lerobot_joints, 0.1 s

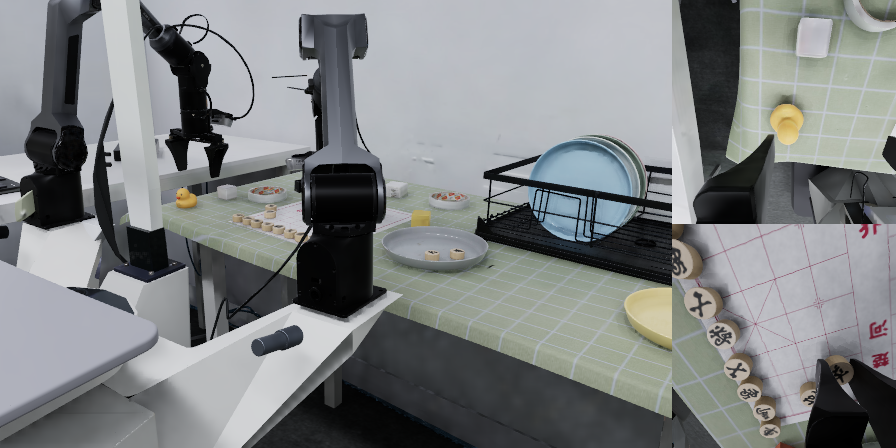R joints 39 132 -95 -1 56 -25, 358 -31 28, 0 0 -100, 89 -46 0, 24. L joints 3 104 -61 -1 51 0, 324 301 91, 0 0 -100, -4 -100 0, 99. Camera -567 -676 372, 79 54 -30, 57 -82 0
{"right_j1.pos": 38.6, "right_j2.pos": 132.1, "right_j3.pos": -95.1, "right_j4.pos": -1.1, "right_j5.pos": 55.8, "right_j6.pos": -25.4, "right_grip.pos": 24, "left_j1.pos": 3.0, "left_j2.pos": 103.7, "left_j3.pos": -61.4, "left_j4.pos": -1.0, "left_j5.pos": 50.7, "left_j6.pos": 0.1, "left_grip.pos": 99}

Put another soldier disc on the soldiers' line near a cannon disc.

{"right_j1.pos": 38.2, "right_j2.pos": 132.6, "right_j3.pos": -94.2, "right_j4.pos": -1.1, "right_j5.pos": 54.5, "right_j6.pos": -25.7, "right_grip.pos": 13, "left_j1.pos": 3.0, "left_j2.pos": 103.7, "left_j3.pos": -61.4, "left_j4.pos": -1.0, "left_j5.pos": 50.7, "left_j6.pos": 0.1, "left_grip.pos": 100}
